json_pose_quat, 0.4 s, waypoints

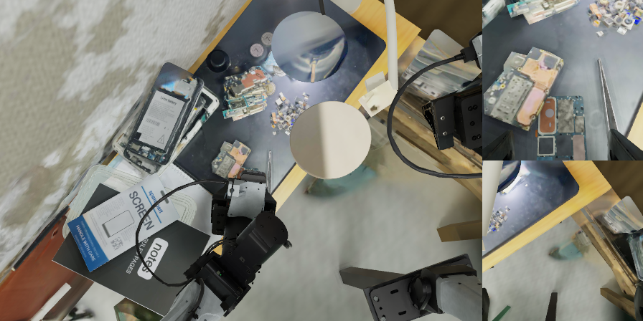R 278 -359 311, 48 -1 -87, 0 -100 1, 98. L 281 -50 57, 71 -31 -64, -41 -91 -1, 64. Camera 178 -8 960, 17 -6 -98, -31 -95 0
{"right": {"position": [0.278, -0.359, 0.311], "rotation": [0.005, 0.968, 0.002, 0.250], "gripper": 0.098}, "left": {"position": [0.281, -0.050, 0.057], "rotation": [0.083, 0.884, -0.191, 0.418], "gripper": 0.064}}

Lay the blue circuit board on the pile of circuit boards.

{"left": {"position": [0.281, -0.045, 0.017], "rotation": [0.075, 0.883, -0.192, 0.421], "gripper": 0.063}}
